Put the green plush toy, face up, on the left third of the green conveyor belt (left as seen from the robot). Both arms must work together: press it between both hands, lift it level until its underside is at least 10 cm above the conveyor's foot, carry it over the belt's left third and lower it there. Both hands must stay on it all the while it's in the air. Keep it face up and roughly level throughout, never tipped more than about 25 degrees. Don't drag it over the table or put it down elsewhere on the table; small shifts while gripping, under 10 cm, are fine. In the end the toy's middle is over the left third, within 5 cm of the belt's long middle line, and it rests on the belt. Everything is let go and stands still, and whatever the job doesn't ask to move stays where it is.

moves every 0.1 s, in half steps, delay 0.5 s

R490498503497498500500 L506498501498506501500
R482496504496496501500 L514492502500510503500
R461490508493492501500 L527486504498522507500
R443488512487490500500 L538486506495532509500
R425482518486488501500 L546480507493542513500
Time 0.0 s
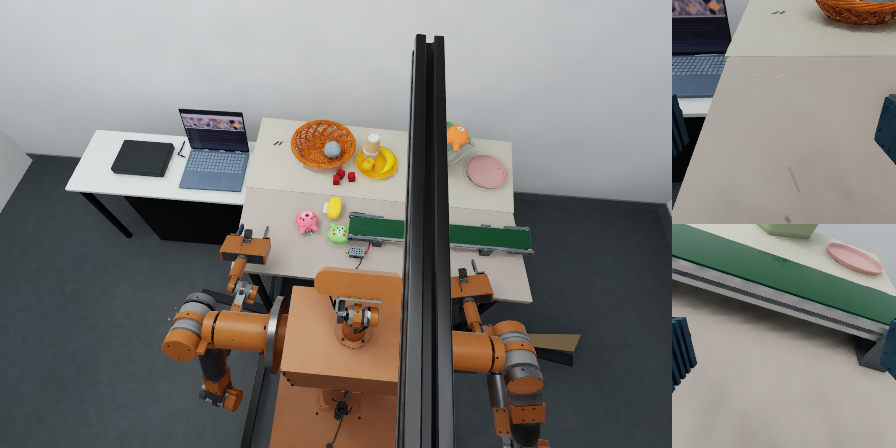C561 R618815385507536593596473504089e626795239 L429814421509537592599501490088e412807278

R411480522483486501500 L553480506491548515500
R403480526481484502500 L556478509492550519500
R399480527481482502500 L559482510491552517500
R399482527481482502500 L560482508492554516500
R399482527481484502500 L557484511492554519500
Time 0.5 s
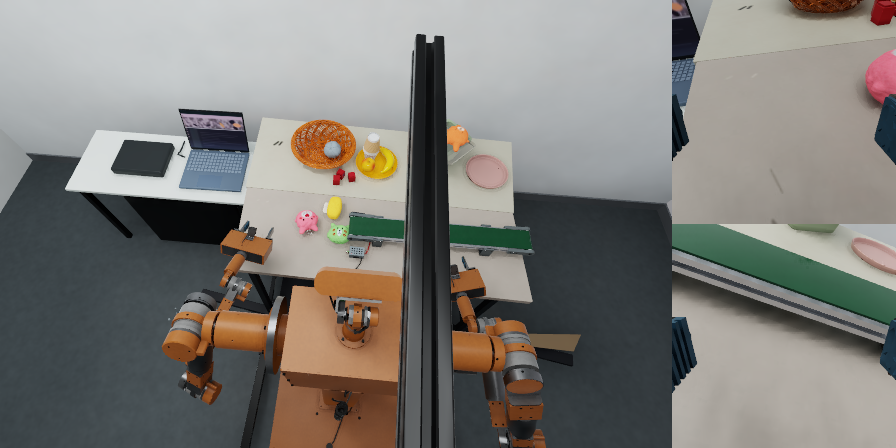C561 R605814388499546589596474514089e623801250 L437813421528545585594506466088e390802290

R399486527481484502500 L559484510491552517500
R396488526481482502500 L557484514492552516500
R396492526481482502500 L560486514492552516500
R396494526481484502500 L561486516492552516500
R399498524481484502500 L564488513491552515500
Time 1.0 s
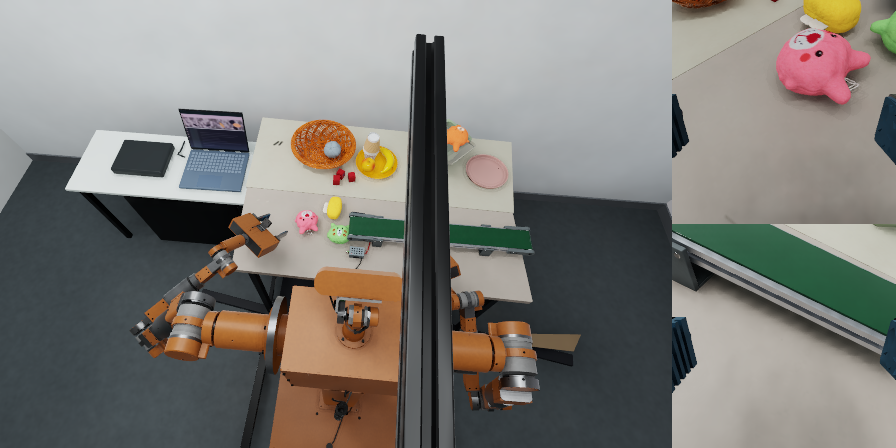C561 R579811393486561578592480533089e612809275 L452810422555558560568512427088e361785321

R402500524481484502500 L562488514491548515500
R412502521481486502500 L558490512492544512500
R418502519484486502500 L559492510492542509500e597504571
R434506514486490501500 L550494509496534508500e592514552
R447506511487492500500 L547496504497528505500
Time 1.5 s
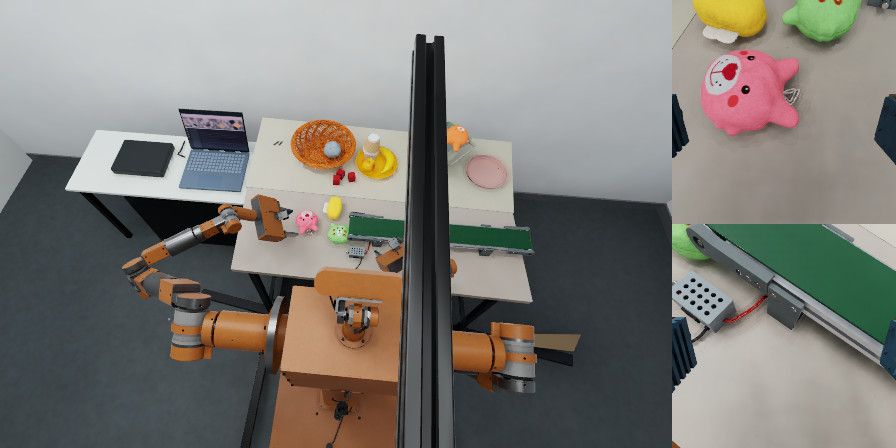C561 R547809400472575559584490553089e591808305 L468810424564574518516509402088e361761360

R465504507493494501500 L532498502495518504500
R481502505496498501500 L522496503498510501500
R496502501 L513496500500506500500e521510504
R503504500 L507498499e513514497
R504504499 L509498498
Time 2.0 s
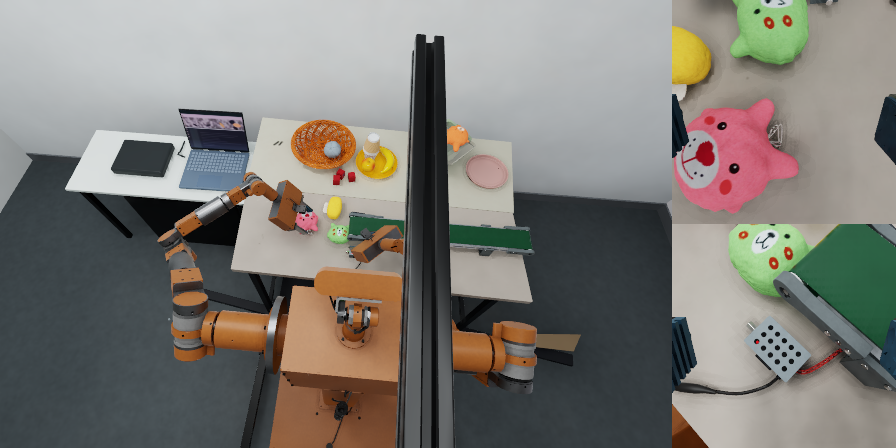C561 R528810404465582545578498563089e579802319 L480811425558581491481502402088e380759378

R506504498 L507498499
R507504499 L506498501
R506504501
R502502499
hold
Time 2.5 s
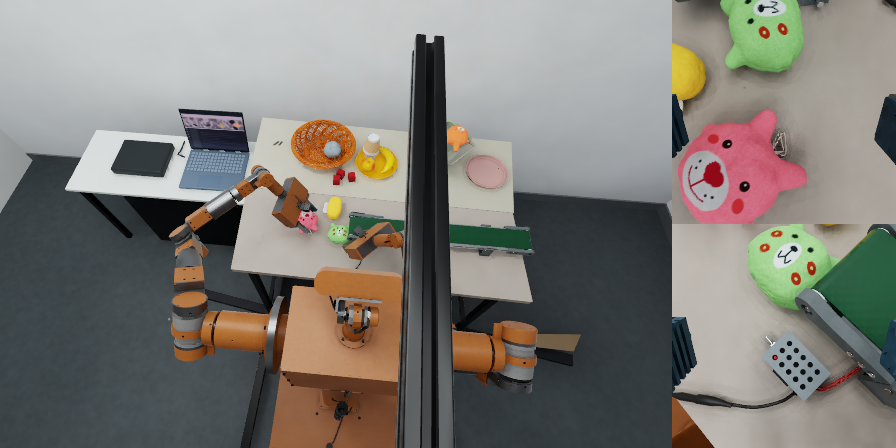C561 R523810405464583542576500565089e576800322 L482810426555582486475500403088e387758381

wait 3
R498502501500504500500 L504502502503506500495
R496502501498506501500 L510502503506512501495
R490506500498514504487 L521504507510522503484
R485510504498522507487 L526506510517534505486
R480516501495526507480 L536506513519542505475e571502522
R478516502495530507484 L542508515522548505479e584502522
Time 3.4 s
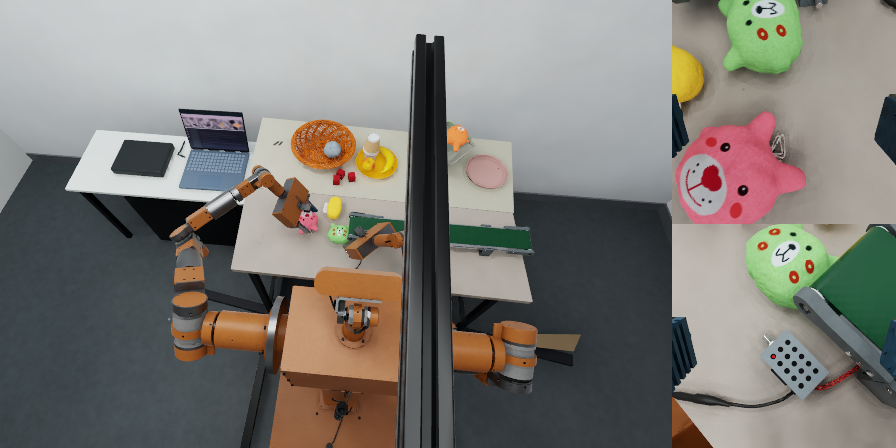C561 R524811406465584542577500564089e575800321 L483811426555582485473501404086e390758382

R474516503496532508478 L550508514524552504468
R474518503495534509483 L548508518525554506477
R473518501495534509477 L548508518526554507466
R474518503496534508483 L546508517525554509475e590496508
R474518500495534509487 L546508517523556507481e592502501
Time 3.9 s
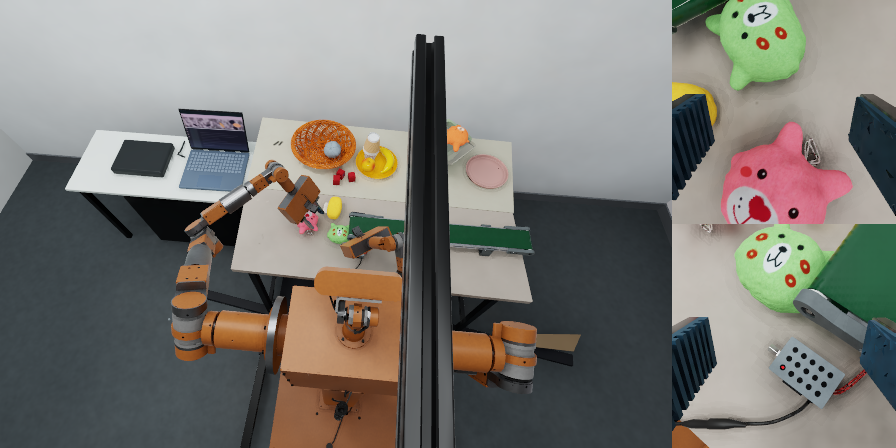C561 R520814407470583547588506546064e569800317 L491813429545587481441513420055e403757387

R474516500495534509493e479492493 L552508515524554504491
R473516501496532508500e487492503 L547510514525552506500
R478518505496530508500 L542512515523550507500e571500492
R480526503495526507500 L536526513519540505500e565518482
R482534504497520505500 L534542504515534503500
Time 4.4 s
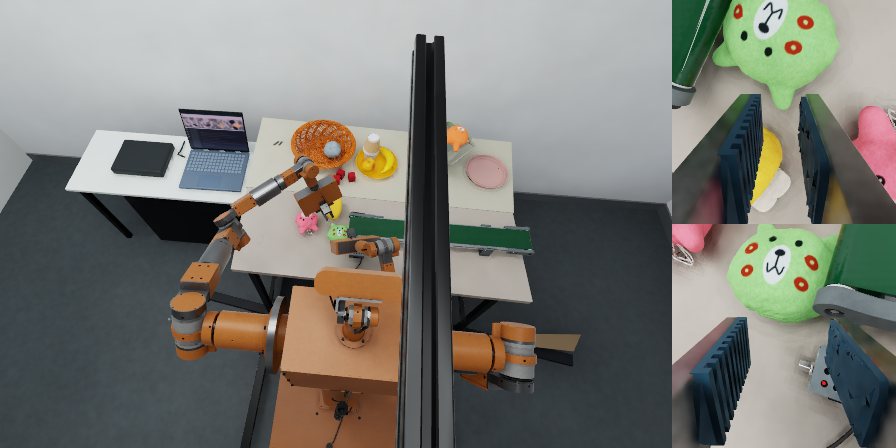C561 R514819408479583552598516514032e559797310 L502816434529594483408522467011e424753391

R491538502500510503500e518510506 L519550498507518502500
R498538501e533516512 L505552496
R505532503 L500544497e519532479
R502526503 L499536496e519532479
R501516502 L503524495
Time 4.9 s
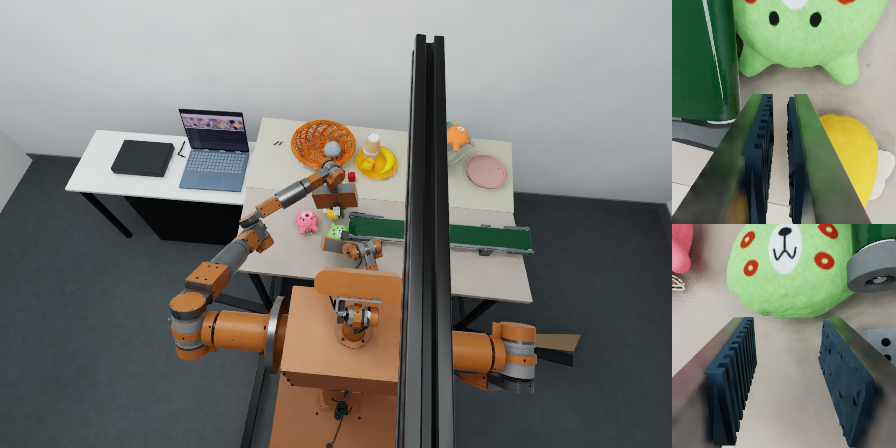C561 R508825409487584553597523488030e554795309 L512822438518598493403519513006e441754390

R500510500e517506512 L500516497
R500504500e516504513 L500506500
hold
hold
hold
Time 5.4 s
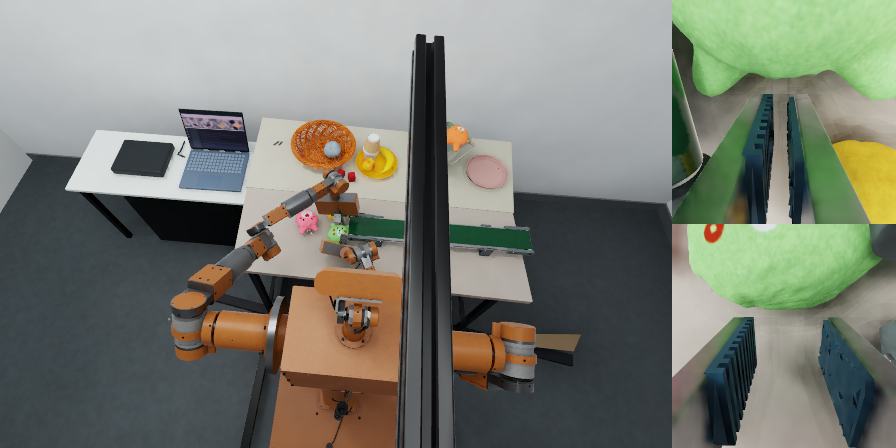C561 R508833409488584553596523486030e558797309 L512833437517598493403518514006e445759386

R498500507 L499500496
R497500512 L498500491
R500500516 L496502488
R499498518 L494502487
R499500518e512496528 L494502487
R501500517e516498530 L496502488e499522486
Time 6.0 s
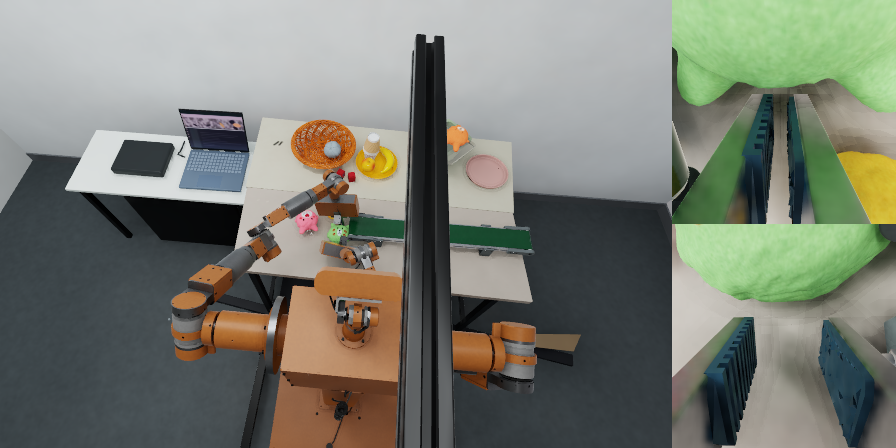C561 R508834409488584553596523486030e560798311 L513834437518598493403519515006e445760386

R506498513 L498500491e504520486
R503498508 L499500493
R501500504 L501500494
hold
hold
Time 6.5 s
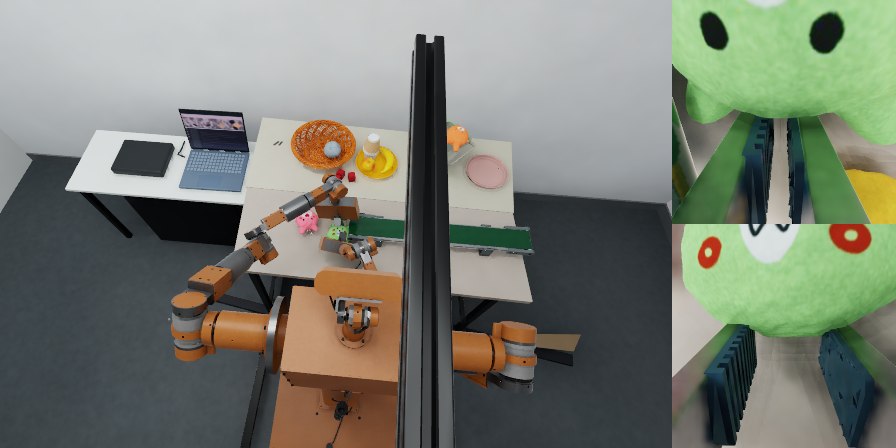C561 R507834413487584552596523486030e561797315 L511834434518598494403518514006e443763384

hold
R497498502 L494500499
R491496502 L490498500
R481490502500494500500 L477492503500494500500
R476486501500490500500 L470486504500490500500
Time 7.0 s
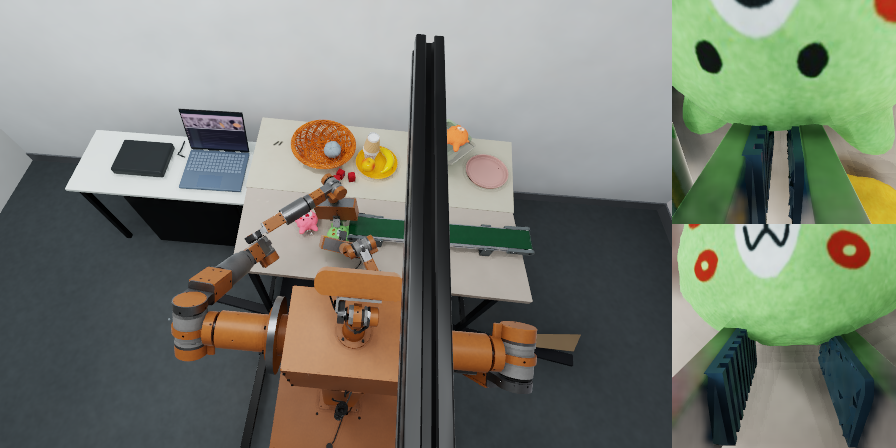C561 R507834414487584552596523486030e562797317 L512834433518598494403519515006e442766383

R484470502500480500500e518498529 L470472504500480500500
R494456502500470500500e531500536 L473458501500468500500
R508444507502462499500 L480446503500462500500
R515436506502456499500 L484440502500458500500
R520430512503454500500 L485434504500454500500
R522428515503454500500 L487430503502452499500
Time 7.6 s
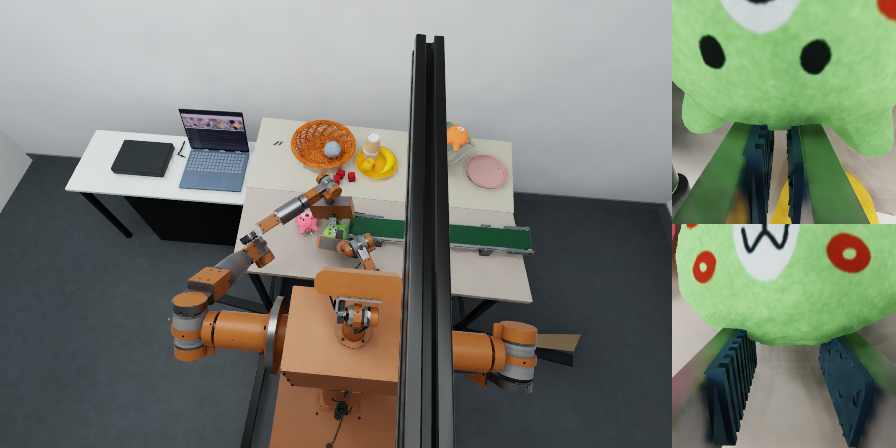C561 R503831414482585550597524495030e563795321 L506830433518598495402519506006e438767383

R521430517502456499500 L490432503502454499500
R519434518502458499500 L491438502500458500500
R514452517500470500500 L494454499500470500500
R510468513500482500500 L497468500502480499500
R504484505500492500500 L499486498500490500500
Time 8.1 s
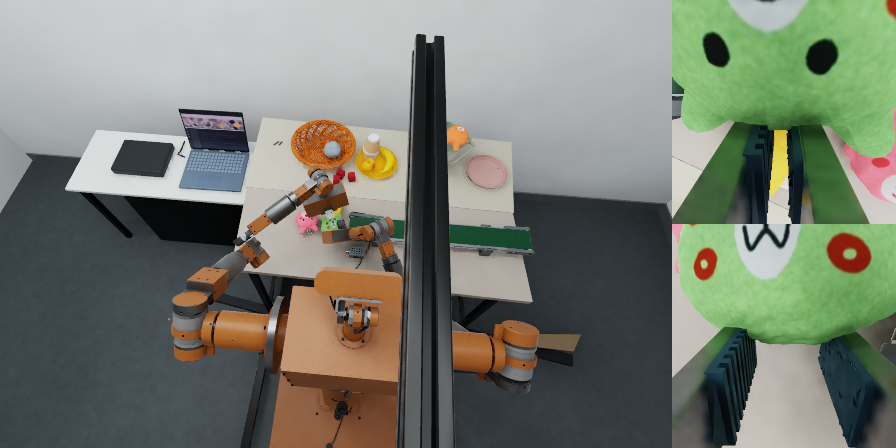C561 R506814415463584539590523536030e572793333 L501813434519598503409519464006e434768383

R502496503
hold
hold
hold
R511500501500496500500 L513500500500498500500
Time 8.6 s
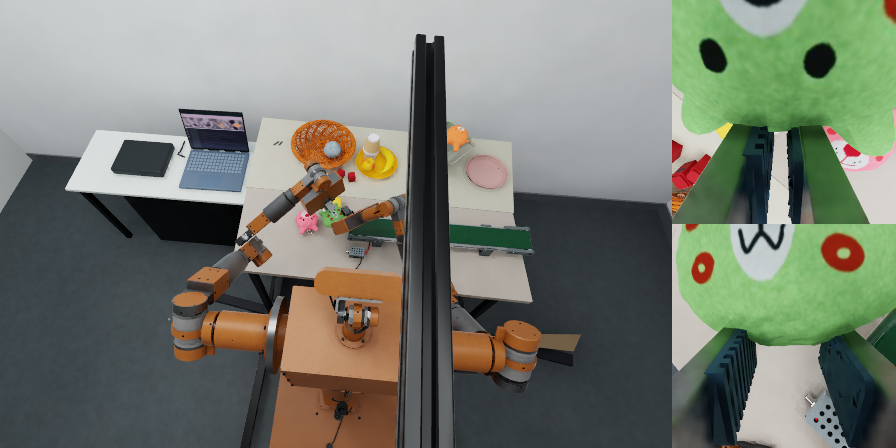C561 R509802418455584528578523558030e578787345 L499802434517598509421519441006e435767383

R525500503500494500500 L523500500500494500500
R551500506500488500500 L544498498500488500500
R572500507500484500500 L564498497500484500500
R589500509502482499500 L577498497502482499500
R594502509502480499500 L582498497502480499500
R596502511500480500500 L585498494499480498500
R596500511500480500500 L586498496499480498500
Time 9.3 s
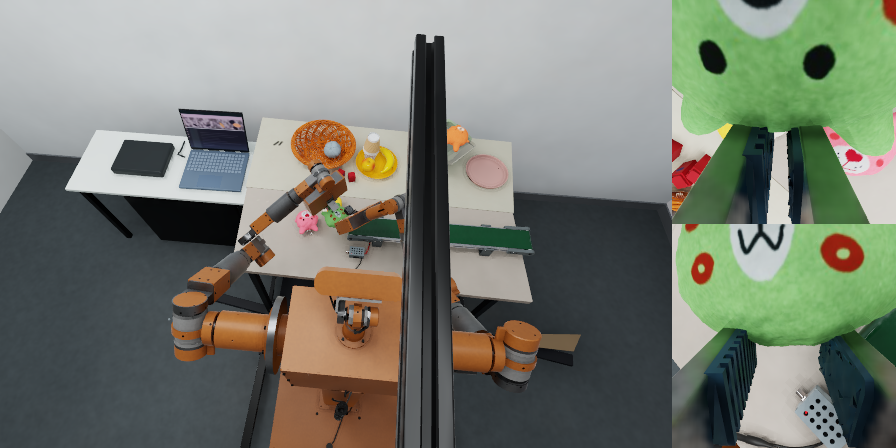C561 R513803418453585526576523561030e581787347 L502802434516598509423518438006e439767383

R590514510500482500500 L580512495500480500500
R584526510500482500500 L575524494500482500500
R556546506500488500500 L549542494500490500500
R528562503 L525558496498496501500
R510556500 L508558497e496508498
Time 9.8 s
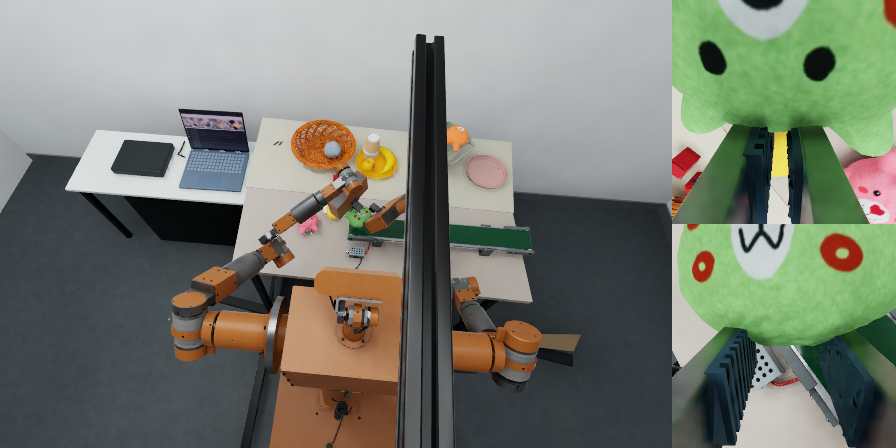C561 R539802420449584516561523576030e599787350 L525802434514598512438518423006e457762380

R503548498 L503548498e488510502
R500532497 L498532501
R499520498 L499518498
R500510500 L500508500
hold
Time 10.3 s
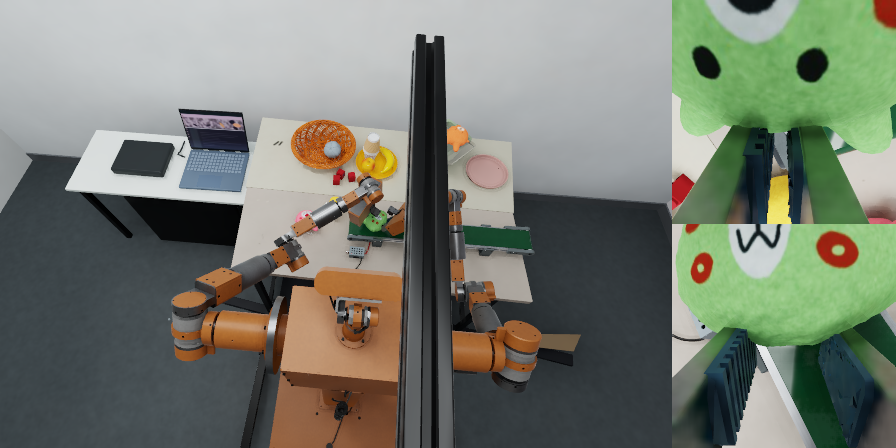C561 R552814422447584511553523581030e609789348 L536814433512598513446518418006e467759377

hold
hold
R508500494 L491498505
R518498488 L482498512
R537496476 L463496524
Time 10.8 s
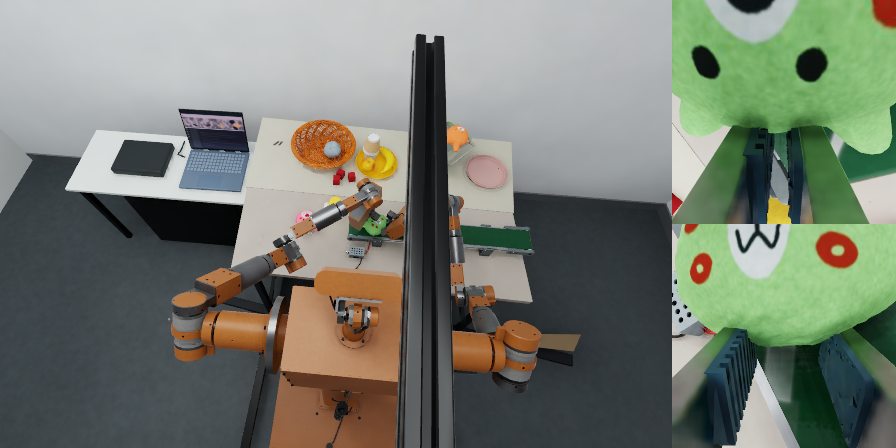C561 R552819422447584511554523581030e610791345 L536819433512598513446518418006e465761377

R554492465 L448492534
R546460471500500500540 L455458530502498499540
R531430481500500500540 L467426523502498499540
R518418491500500500540 L481416518500500500540
R512416496500500500536 L489414512501500502540
R509436498502500499524 L493434508503500500540
R506456501502500499512 L498456507502500499535
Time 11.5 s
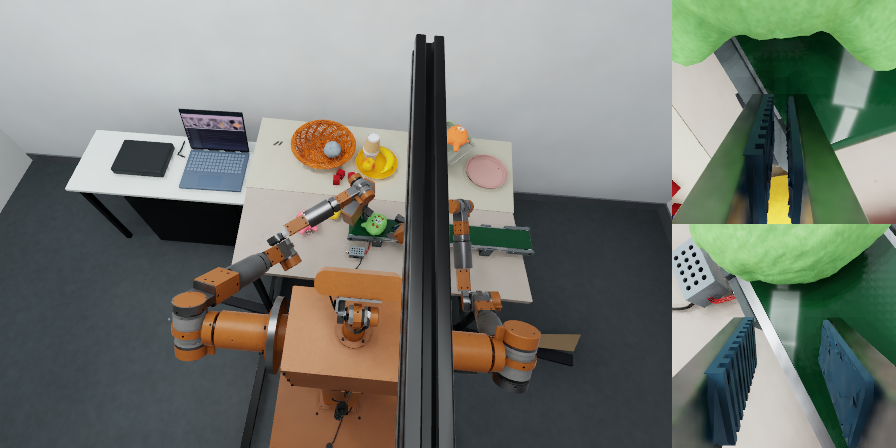C561 R561815415447584510553523581040e615792344 L527815438513598513446518418016e461760380

R502478499 L498478504500500500523
R500496500 L500494503500500500511
hold
hold
hold
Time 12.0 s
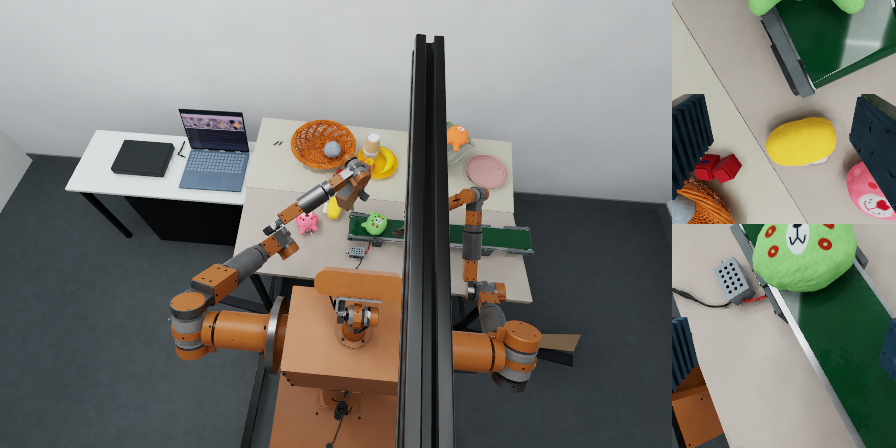C561 R565797414447584511553523581088e617787349 L525797441513598514446519418071e459753384

hold
hold
hold
hold
hold
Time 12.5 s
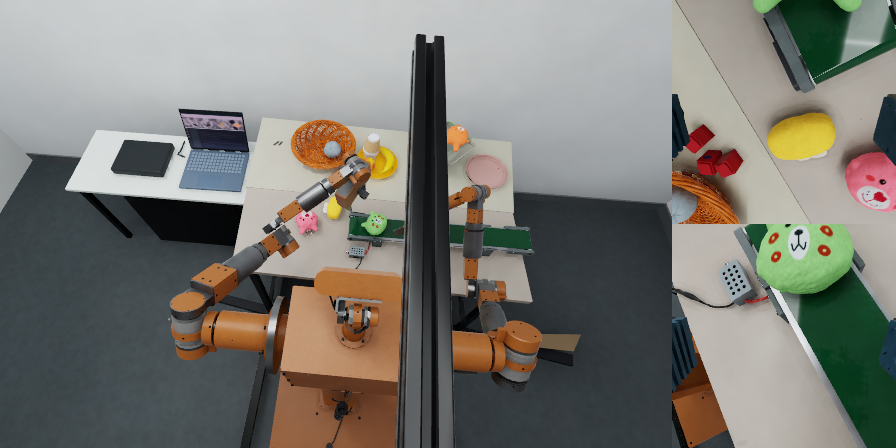C561 R565795414447584511553522582088e617786350 L525795441513598514446519418087e459752385

hold
hold
hold
hold
hold
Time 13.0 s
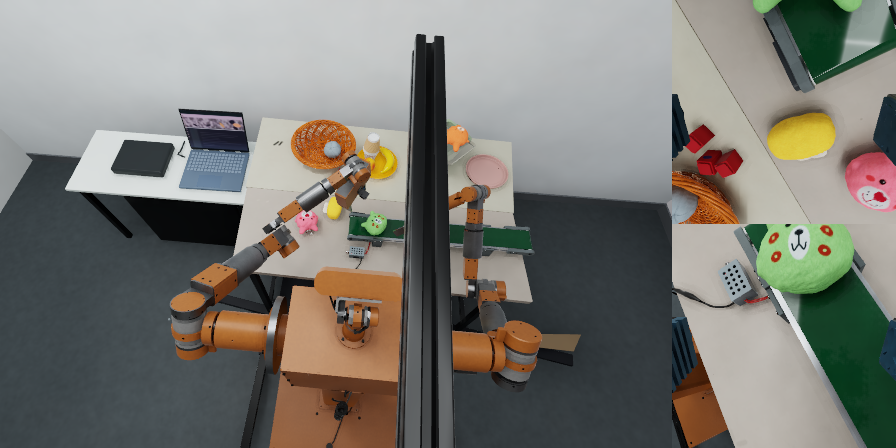C561 R565795414447584511553522582088e617786350 L524795441513598514446519418087e459752385

done
